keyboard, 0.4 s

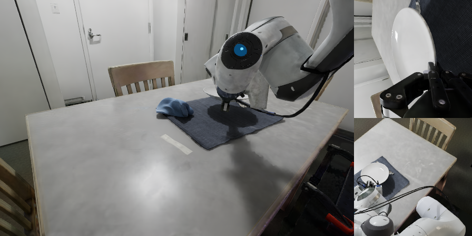R 195 225 602, 22 56 80, -16 83 -54, 6. Camera 312, 2 47 88, 100 -5 0

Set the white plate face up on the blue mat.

> a13 f32 s3 k1 q1 j1 x6
